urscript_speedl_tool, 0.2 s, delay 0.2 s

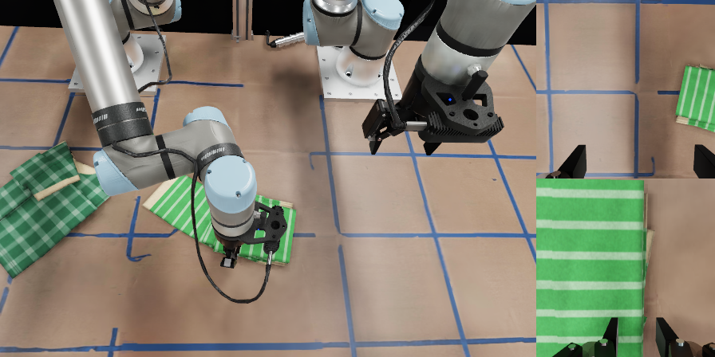R -23 771 262, 0 100 0, -14 0 -99, 34. L 248 473 333, 0 100 -6, -100 0 -3, 88. Camera 810, 6 86 50, 100 -7 0

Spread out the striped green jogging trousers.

speedl(in_tool([0.000, 0.000, 0.000, 0.00, 0.00, 0.00]), a=5) # right
rq_move(254) # right
speedl(in_tool([0.000, 0.000, 0.000, 0.00, 0.00, 0.00]), a=5) # left
rq_move(0) # left
